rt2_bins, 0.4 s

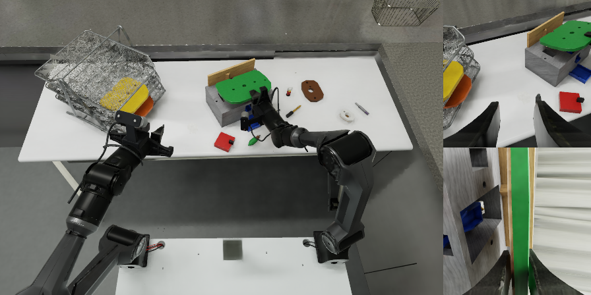R 480 -87 151, 92 34 -20, 19 8 98, 12. L 252 206 293, 85 -27 -46, -32 -95 -3, 32. Camera -141 47 895, 49 -2 -87, -3 -100 1

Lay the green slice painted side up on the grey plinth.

0 128 128 120 128 128 128 255 128 128 128 128 128 128 169
